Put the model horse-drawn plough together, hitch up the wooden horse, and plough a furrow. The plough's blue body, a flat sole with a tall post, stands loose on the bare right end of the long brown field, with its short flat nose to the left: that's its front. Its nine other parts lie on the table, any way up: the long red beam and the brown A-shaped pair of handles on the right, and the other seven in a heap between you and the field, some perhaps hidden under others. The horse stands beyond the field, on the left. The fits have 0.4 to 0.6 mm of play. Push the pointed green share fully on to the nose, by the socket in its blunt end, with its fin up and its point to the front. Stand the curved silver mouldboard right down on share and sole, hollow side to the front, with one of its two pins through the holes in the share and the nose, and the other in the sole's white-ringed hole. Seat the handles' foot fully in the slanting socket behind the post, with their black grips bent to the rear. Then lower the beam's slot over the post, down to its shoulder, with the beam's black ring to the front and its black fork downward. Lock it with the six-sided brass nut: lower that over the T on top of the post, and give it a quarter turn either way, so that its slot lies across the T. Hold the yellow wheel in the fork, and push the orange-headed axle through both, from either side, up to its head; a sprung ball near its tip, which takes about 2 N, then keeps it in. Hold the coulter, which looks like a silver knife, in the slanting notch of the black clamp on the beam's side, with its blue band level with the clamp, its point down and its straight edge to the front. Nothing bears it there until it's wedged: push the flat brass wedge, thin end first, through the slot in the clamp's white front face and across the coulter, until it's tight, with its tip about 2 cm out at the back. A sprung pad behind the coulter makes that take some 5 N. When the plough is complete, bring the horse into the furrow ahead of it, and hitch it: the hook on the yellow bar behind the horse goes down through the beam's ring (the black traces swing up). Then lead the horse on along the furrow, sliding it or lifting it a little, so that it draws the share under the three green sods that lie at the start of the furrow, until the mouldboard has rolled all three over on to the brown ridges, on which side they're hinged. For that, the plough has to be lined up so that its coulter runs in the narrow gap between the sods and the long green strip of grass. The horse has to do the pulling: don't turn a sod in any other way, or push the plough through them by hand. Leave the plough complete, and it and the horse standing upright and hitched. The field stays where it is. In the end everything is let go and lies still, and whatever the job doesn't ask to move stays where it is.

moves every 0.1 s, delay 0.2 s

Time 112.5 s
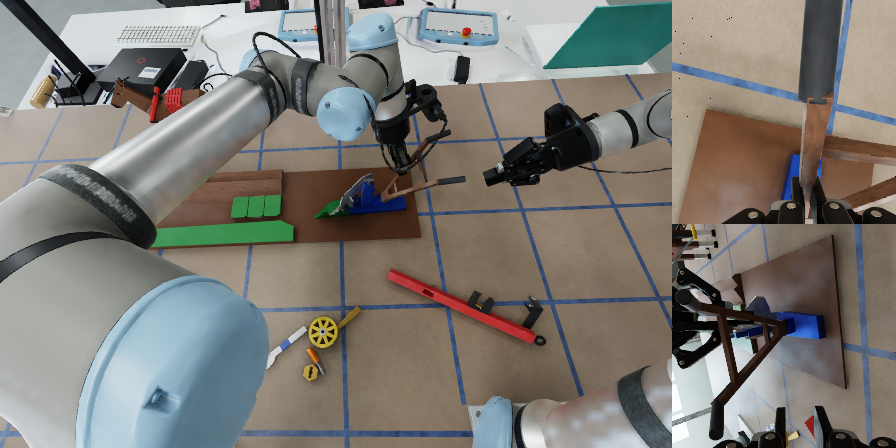C566 R574639337414550489551585489023 L533650350529594485521478405013

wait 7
L488485503
L475469506
L476469505
L480473505
L488482503
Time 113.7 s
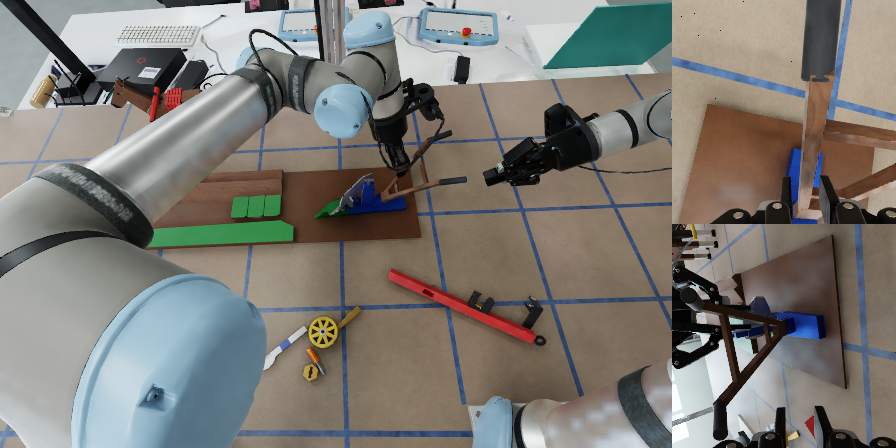C566 R574639337414550489551585489023 L530648351529594484521478405023

L494489502
L497492502
L499494501
L500495501
L500497501
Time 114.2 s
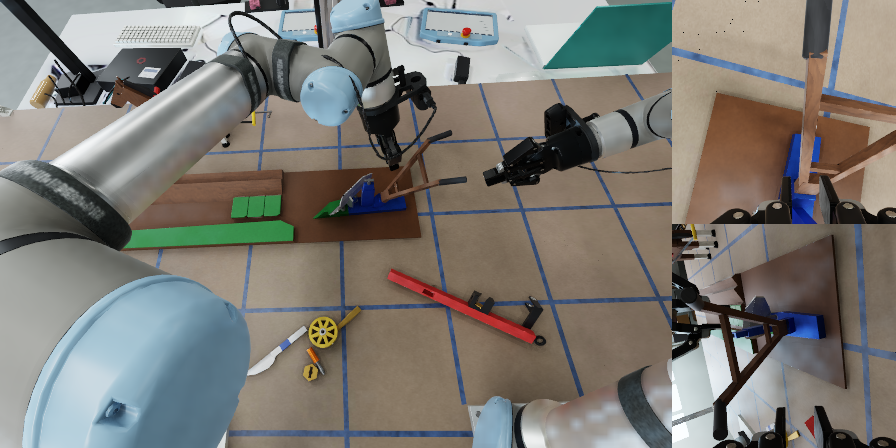C566 R574639337414550489551585489023 L526644351529594484521477405023

hold
hold
hold
R500488482500500500521
R501475465500500500521
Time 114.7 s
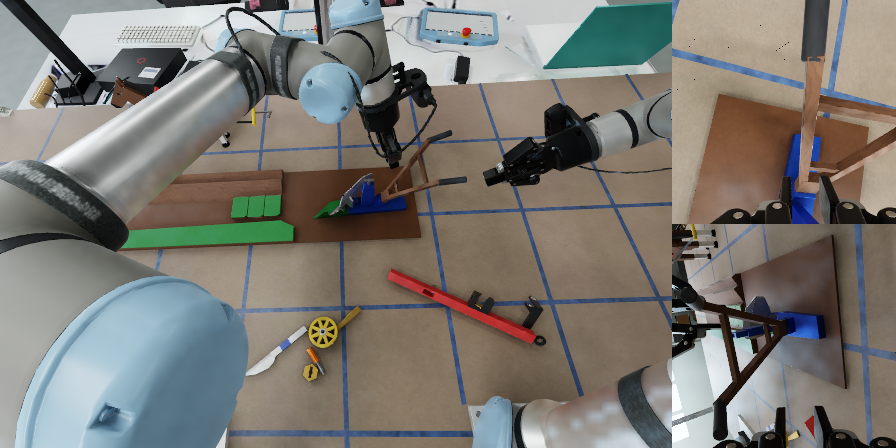C566 R574639337414550489551585489023 L526642352529594485521478405023

R501463448500500500521
R502455437500500500521
R501464449500500500509
R501475464
R500486479
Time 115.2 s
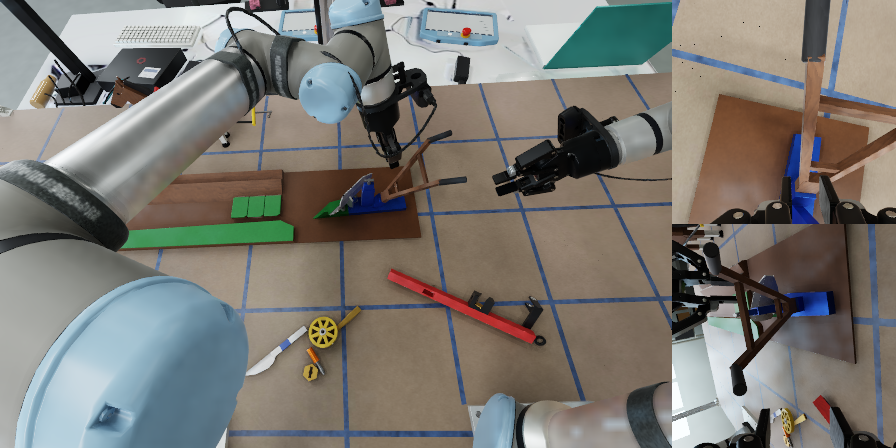C566 R575632327414550489551585489044 L526642352529594485521478405023

R500493489
R500497495
R500498497
hold
hold
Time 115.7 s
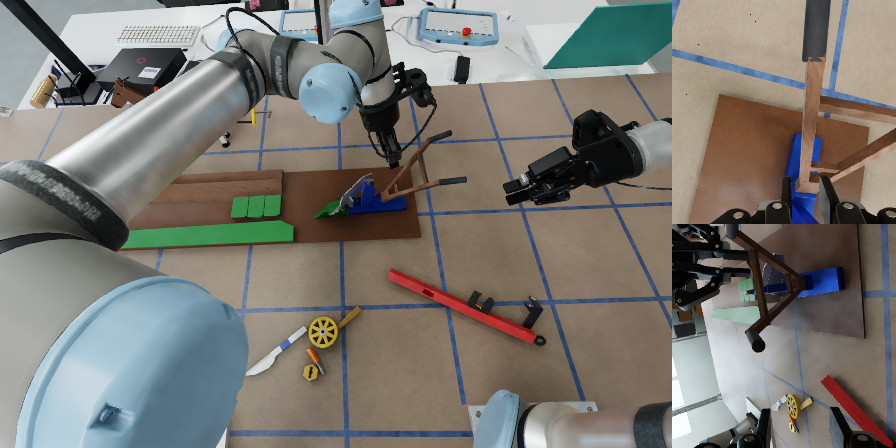C566 R575627320414549489551585489043 L526642352529594485521478405023

hold
L497496497500498500500
L487486490499494501500
L471472479497488502500
L454455465496481503500
L437444448494474504500
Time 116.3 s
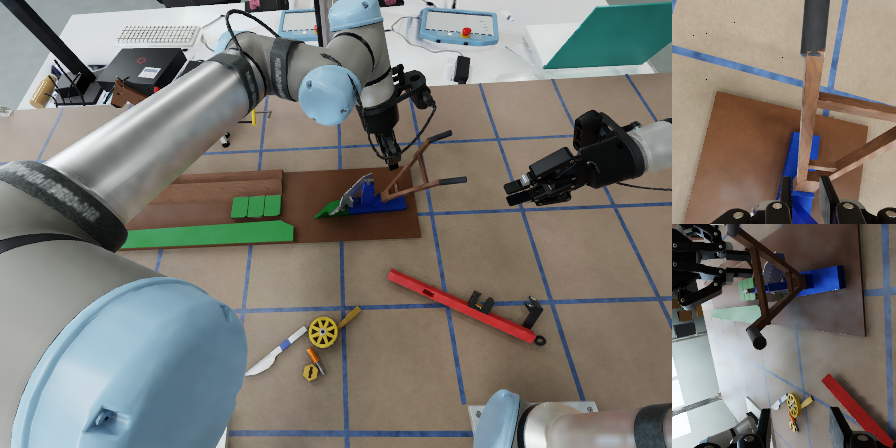C566 R575627320414550489551585489043 L525642351529594484523477405023

L424438430492468505500
L415439414491464505500
L433454429493471504500
L432461420493470504500
L434469414493469505500
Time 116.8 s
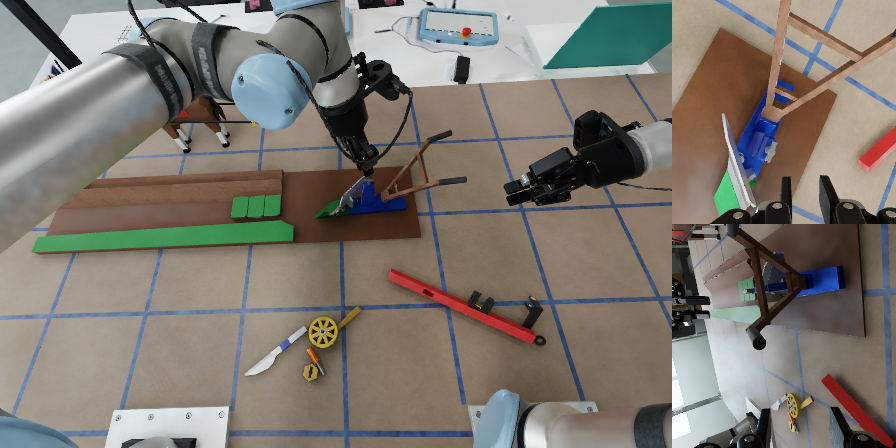C566 R575627320414550489551585489043 L507627335529595486548473417023

L434475407492467505500
L438482406492468505500
L447490415493472504500
L461495434495478503500
L474498456497486502500
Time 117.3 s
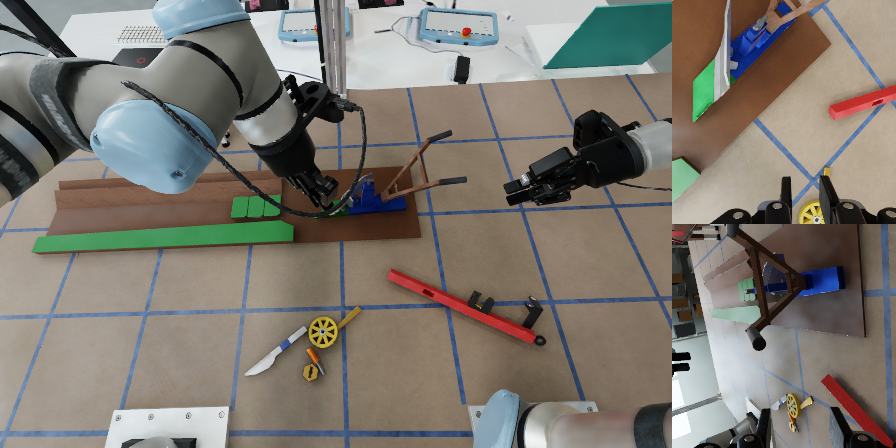C566 R575627320414550489551585489043 L487617309528595487573470439023

L485499474498492501500
L492499487499496500500
L496499494
L498499497
L499498499
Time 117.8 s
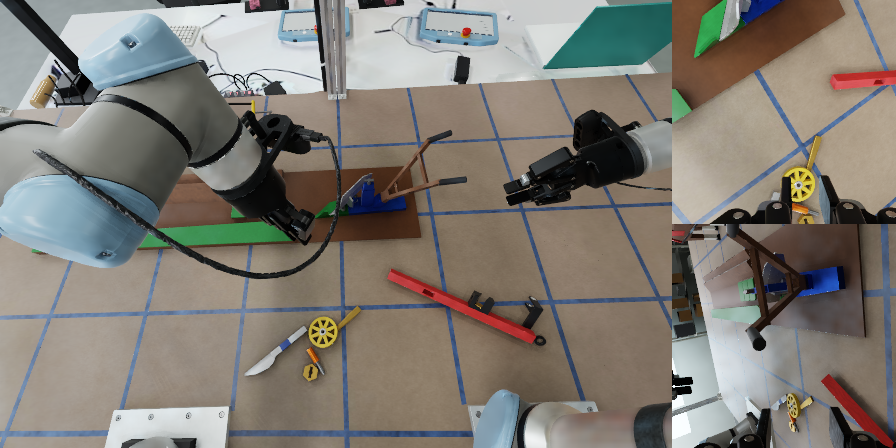C566 R575627320414550489551585489043 L479617296528595488582469452023

hold
R495502497501497498500
R480507487504489494500
R460514472508478487500
R441522456514464479500
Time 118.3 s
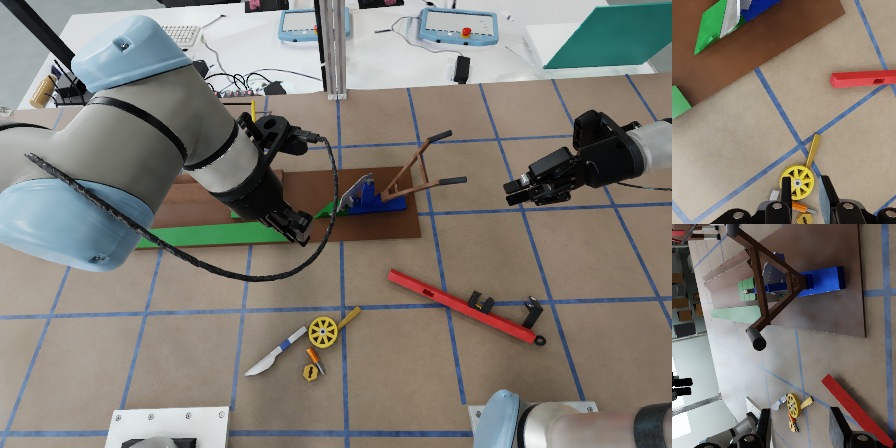C566 R574627320414550488551585489043 L479616295529595488582469452023

R429528443520453471500
R424531436526444465500
R427530436531439461500
R433524441536439461500
R442515450538442463500
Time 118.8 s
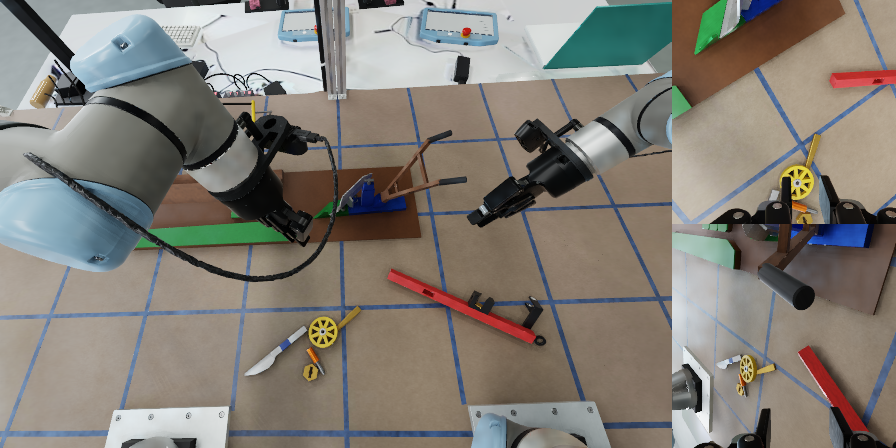C566 R557634306436571469567571524043 L479616295529595488582469452023

R450506460537448468500
R460498471534457474500
R470495480526468481500
R481495488518480488500
R489496493511488493500
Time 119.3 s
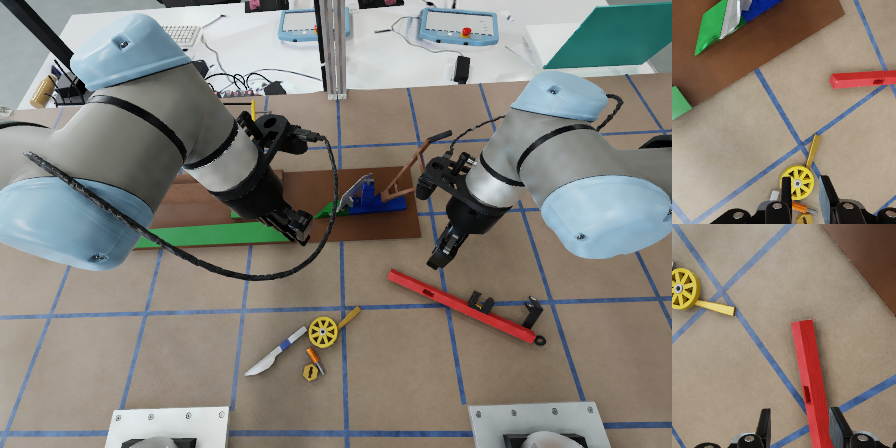C566 R540638292485596477554527580043 L479616295529595488582469452023

R494498497506494496500
R498499498503497498500
R499499499
hold
R500509501
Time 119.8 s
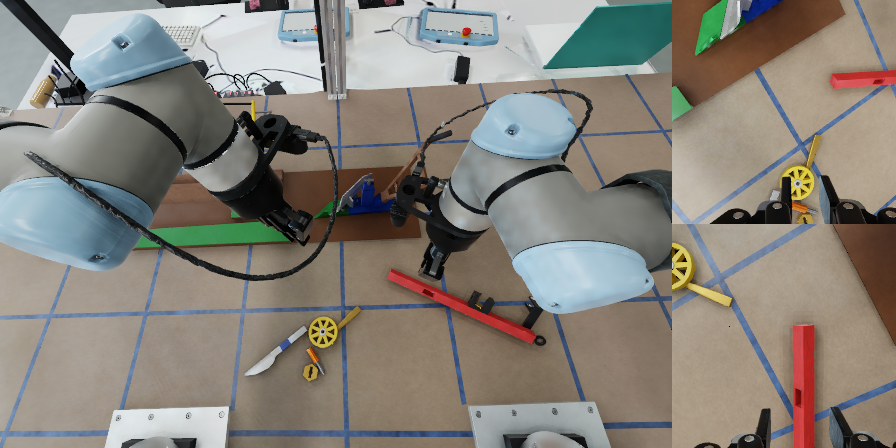C566 R536637289495599488544513589043 L479616295529595488582469452023

R499532504
R499561506
R500586504
R501596499
R501585496
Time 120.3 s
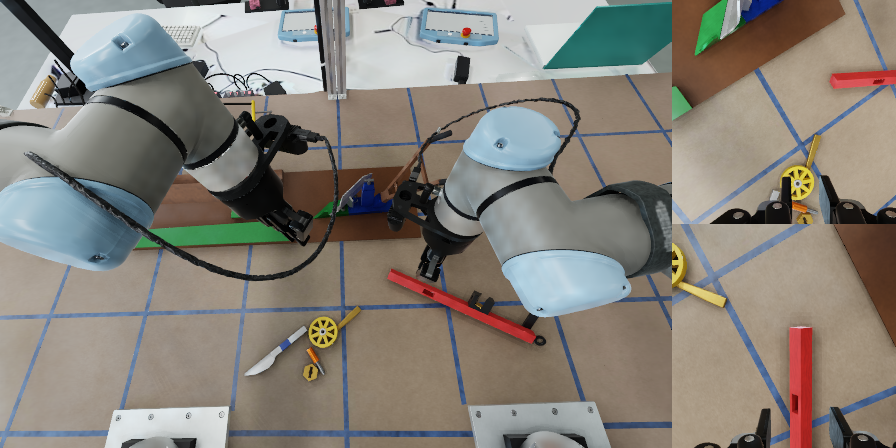C566 R535644290496599489544512589043 L479616295529595488582469452023

R502561495
R502538495
R501520497
R501510498
R501505499
